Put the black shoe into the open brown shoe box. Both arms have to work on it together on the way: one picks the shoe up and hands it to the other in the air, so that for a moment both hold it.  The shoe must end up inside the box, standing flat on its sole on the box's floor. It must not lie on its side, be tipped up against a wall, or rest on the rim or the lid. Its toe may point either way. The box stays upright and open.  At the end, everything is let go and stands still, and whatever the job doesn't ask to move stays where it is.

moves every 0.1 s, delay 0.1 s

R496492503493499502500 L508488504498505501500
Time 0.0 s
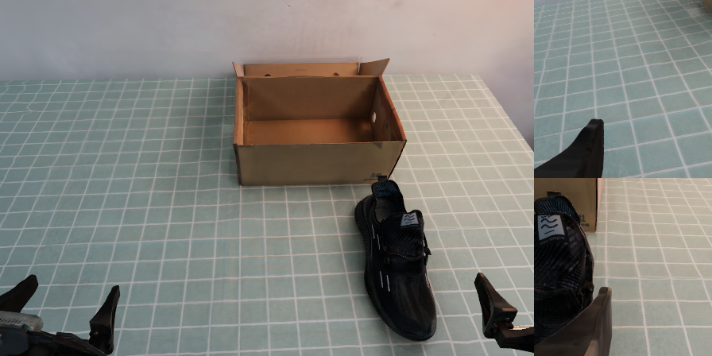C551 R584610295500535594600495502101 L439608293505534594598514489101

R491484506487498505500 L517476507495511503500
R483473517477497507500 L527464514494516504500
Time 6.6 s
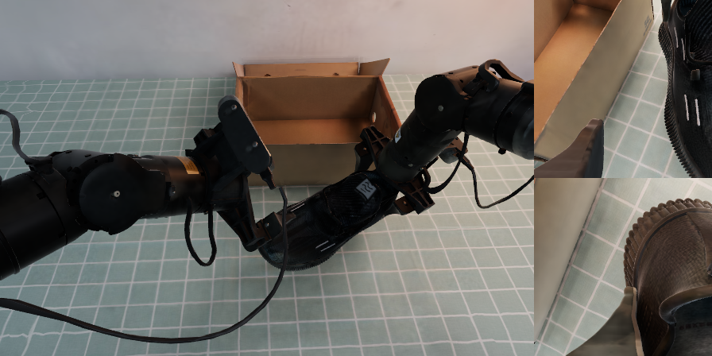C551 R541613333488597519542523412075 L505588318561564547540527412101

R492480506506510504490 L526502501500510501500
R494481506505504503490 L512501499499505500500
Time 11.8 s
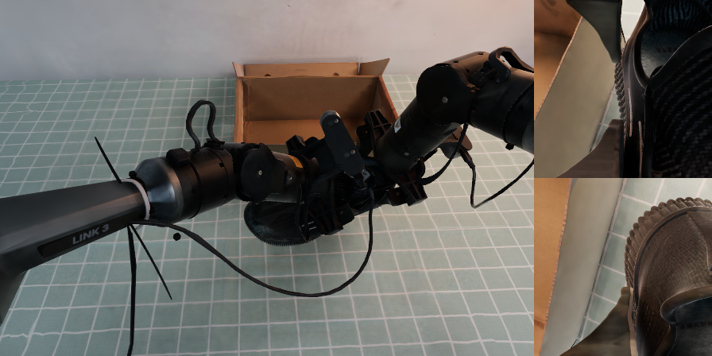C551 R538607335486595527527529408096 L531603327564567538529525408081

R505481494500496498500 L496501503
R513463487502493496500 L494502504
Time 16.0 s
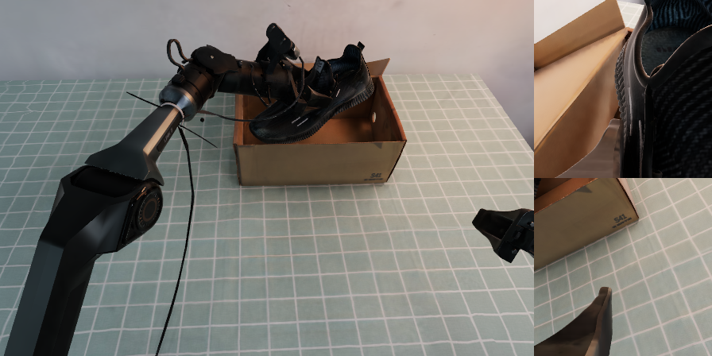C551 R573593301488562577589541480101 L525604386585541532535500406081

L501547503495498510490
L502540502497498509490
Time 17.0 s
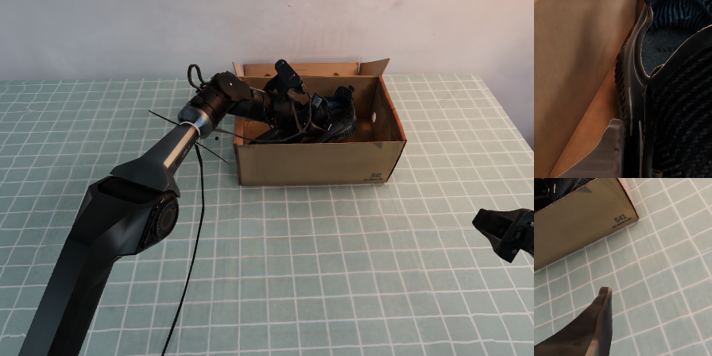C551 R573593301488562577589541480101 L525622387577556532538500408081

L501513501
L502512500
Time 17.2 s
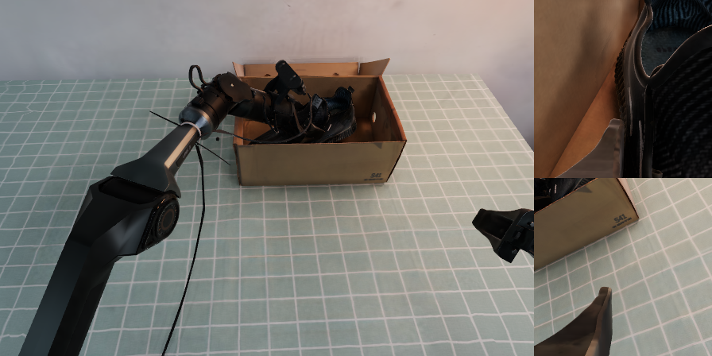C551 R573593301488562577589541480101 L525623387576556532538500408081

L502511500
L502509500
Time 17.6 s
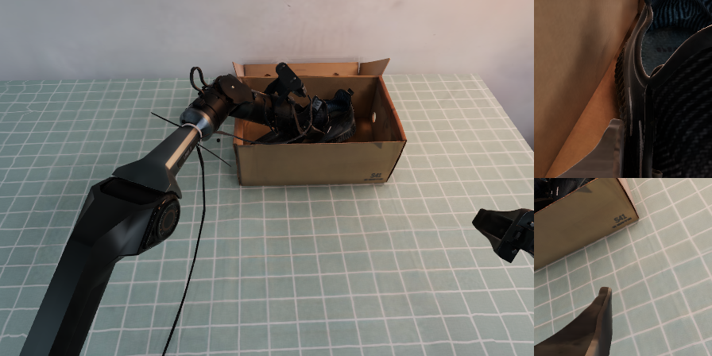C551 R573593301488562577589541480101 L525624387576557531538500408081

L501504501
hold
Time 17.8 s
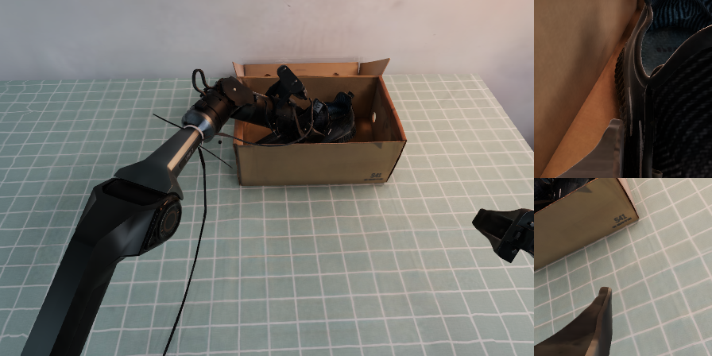C551 R573593301488562577589541480101 L525626387575558531538500408081

hold
hold
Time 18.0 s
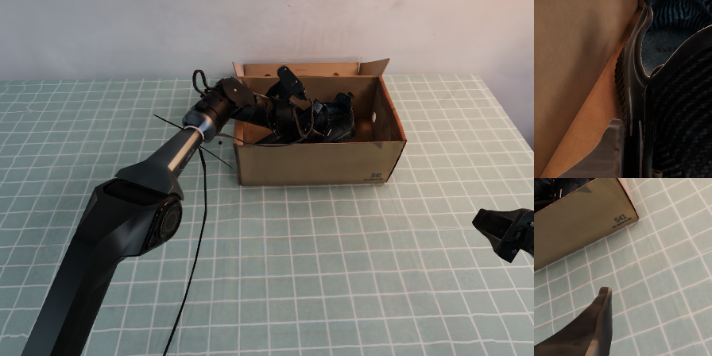C551 R573593301488562577589541480101 L525626387575558532539500408081

hold
L500501500
L500503500
L500504500
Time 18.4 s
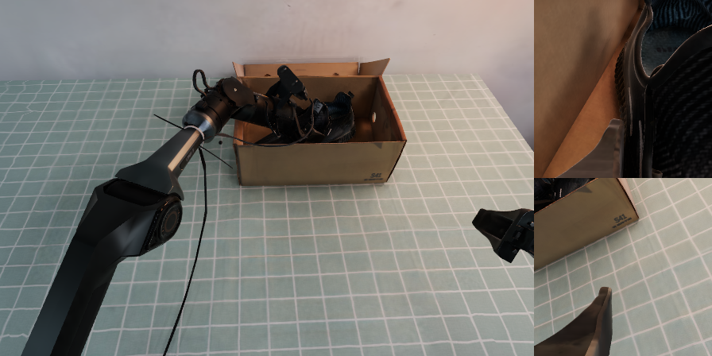C551 R573593301488562577589541480101 L525625387575558532539500408081

L500504499
L500503499499500500521
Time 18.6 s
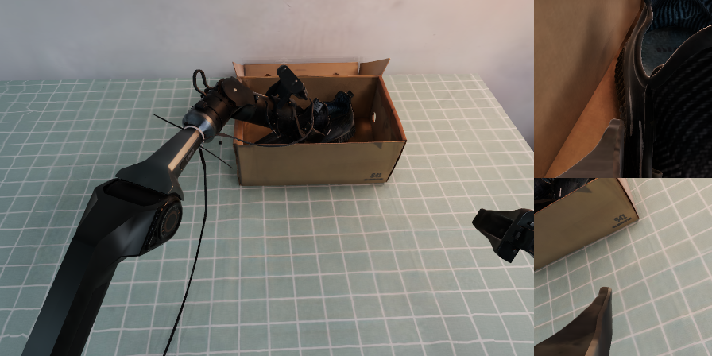C551 R573593301488562577589541480101 L525626387575558532539501408081

L500502498499500500521
L499492498499501498517
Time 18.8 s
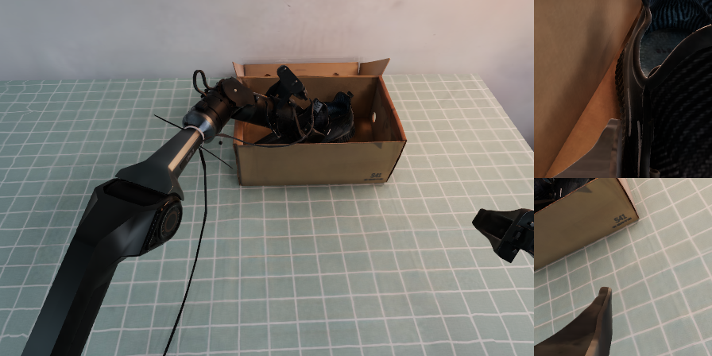C551 R573593301488562577589541480101 L525625388575557533540501408098

L498483496499501497500
L493468493498502495500
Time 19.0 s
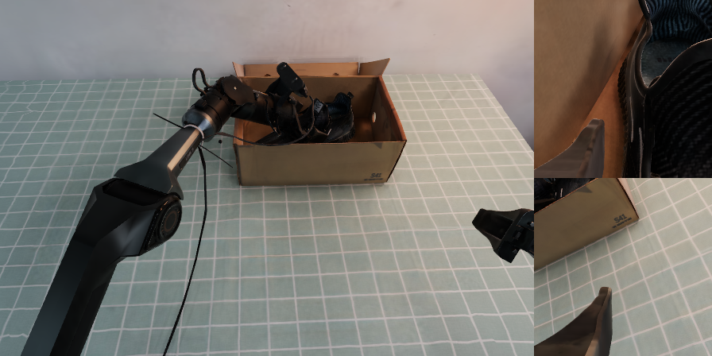C551 R573593301488562577589541480101 L525623388576556534540502408100

L487457490497502494500
L475450482496502496500
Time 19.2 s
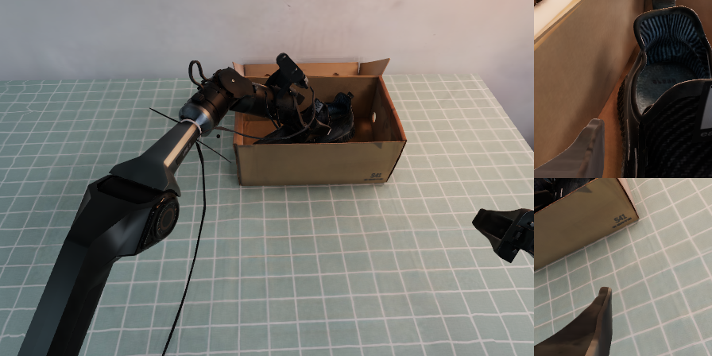C551 R573593301488562577589541480101 L525613388578552535540501408100

L463449477496502498500
L463460475496502500500
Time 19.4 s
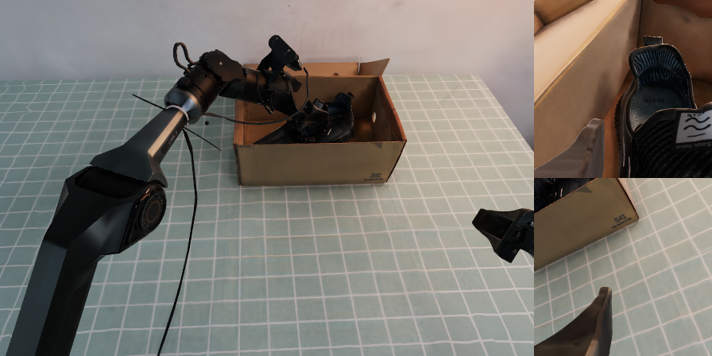C551 R573593301488562577589541480101 L520603385579550534540499408100

L468471476497502500500
L480491482496502501500
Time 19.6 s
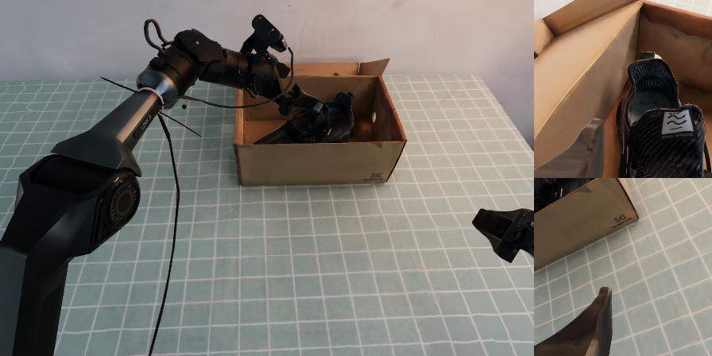C551 R573593301488562577589541480101 L516596383579550535541500409100

L491505487496503501500
L497512491496503501500
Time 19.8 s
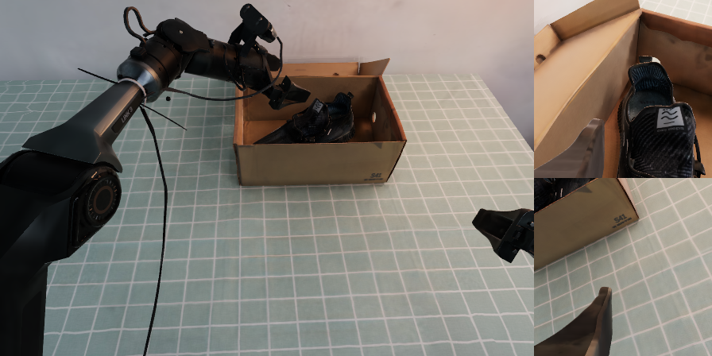C551 R573593301488562577589541480101 L513591381579549536541500409100

L497514493496503501500
L497512494496503501500
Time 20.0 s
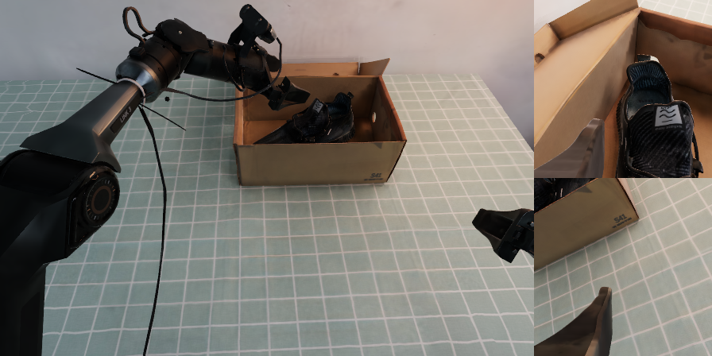C551 R573593301488562577589541480101 L513592381579549536541500409100

L497511494496503501500
L498510495496502501500
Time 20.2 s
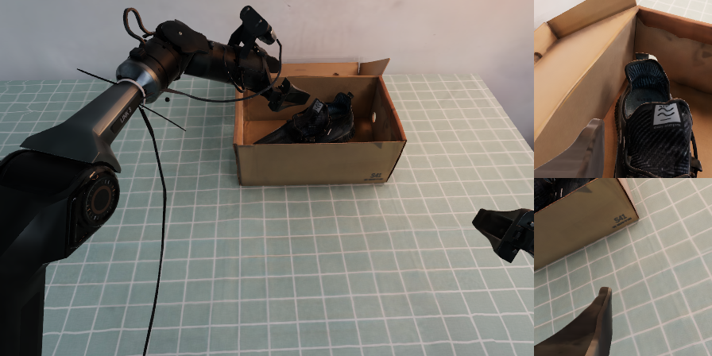C551 R573593301488562577589541480101 L513593380580550534540499408100

L499508497
L499506499
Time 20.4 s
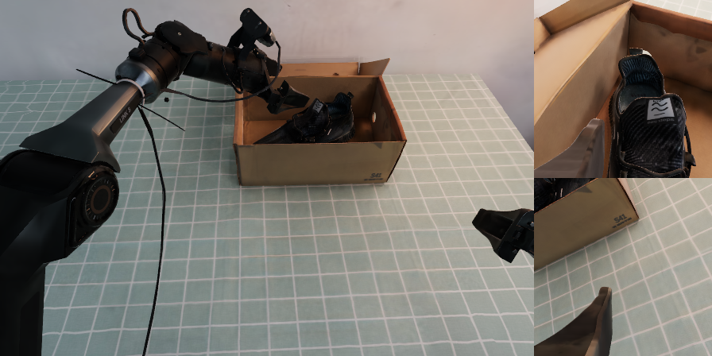C551 R573593301488562577589541480101 L512593379580551533539498408100

L499504500
L500503501
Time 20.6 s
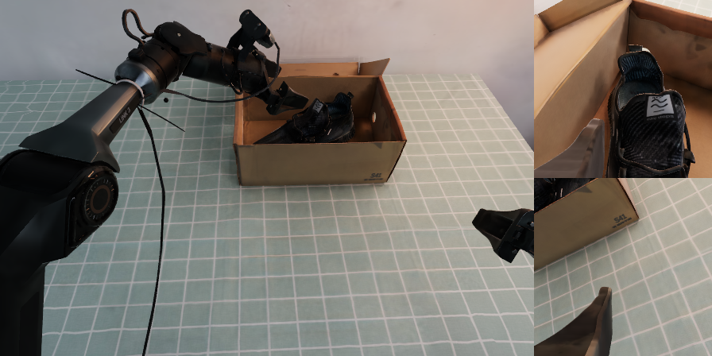C551 R573593301488562577589541480101 L512594379580551532539498408100

L500503501
L500502501
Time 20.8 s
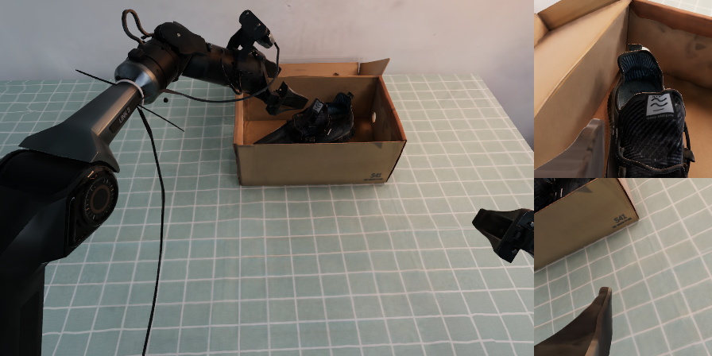C551 R573593301488562577589541480101 L512594379580551532539497408100

hold
hold
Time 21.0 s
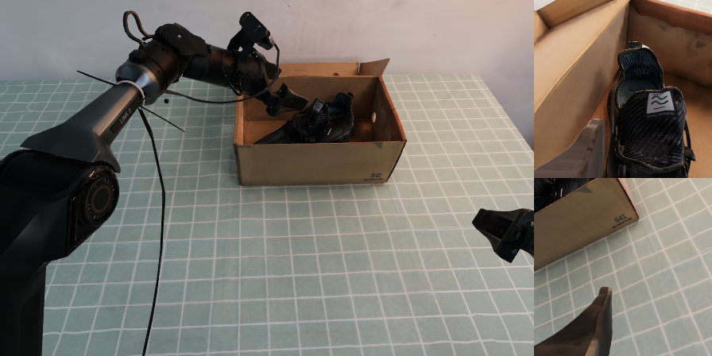C551 R573593301488562577589541480101 L512595379580551532539497408100

hold
hold
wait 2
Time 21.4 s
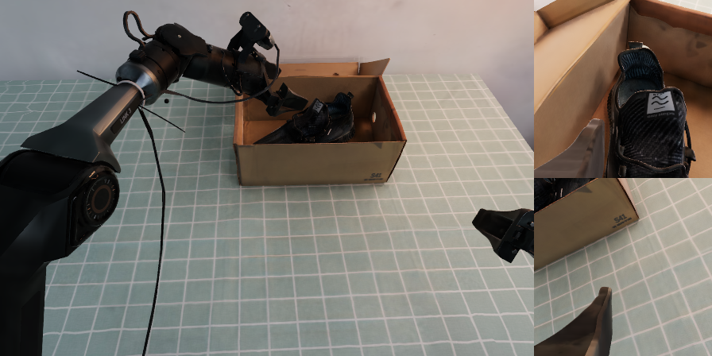C551 R573593301488562577589541480101 L512595379580551532539497408100

hold
hold
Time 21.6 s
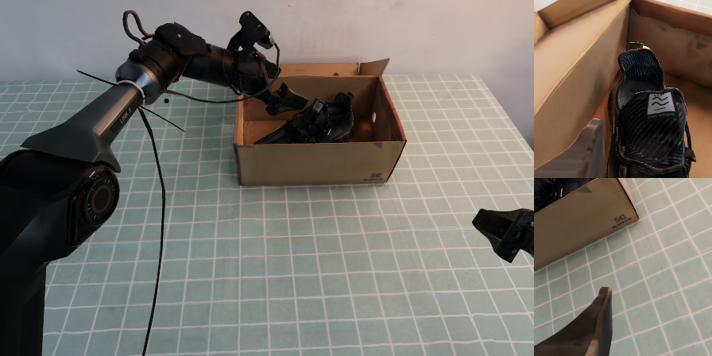C551 R573593301488562577589541480101 L512595380580551532539497408100

hold
hold
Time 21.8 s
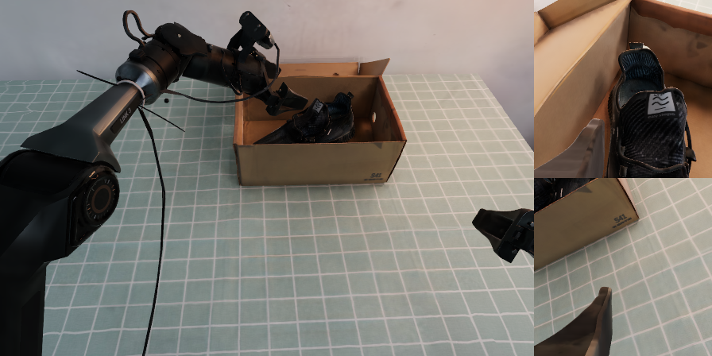C551 R573593301488562577589541480101 L512595380580551532539497408100

hold
hold
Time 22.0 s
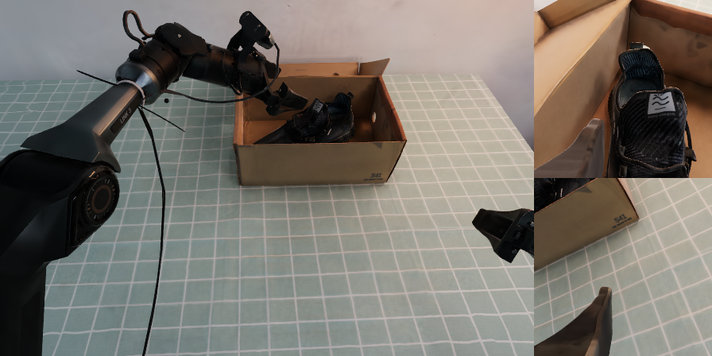C551 R573593301488562577589541480101 L512595380580551532539497408100

hold
hold
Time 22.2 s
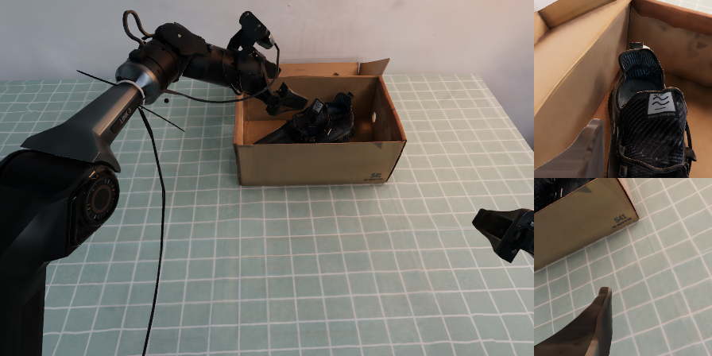C551 R573593301488562577589541480101 L512595380580551532539497408100

done
